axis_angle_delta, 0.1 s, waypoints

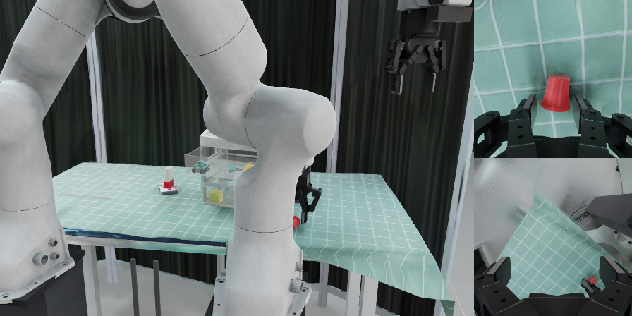R 203 -528 373, -1 -1 -100, -61 79 0, 85. L 307 -293 30, 15 -2 -99, 16 99 0, 36. Camera -732 -339 468, 95 18 -26, 19 -98 0

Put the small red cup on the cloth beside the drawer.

right position: 0.0 0.0 0.0; rotation: 0.23 -0.51 0.83 0.4
left position: 1.1 -1.2 0.0; rotation: -0.24 -0.93 -0.27 2.4; gripper: 4.6
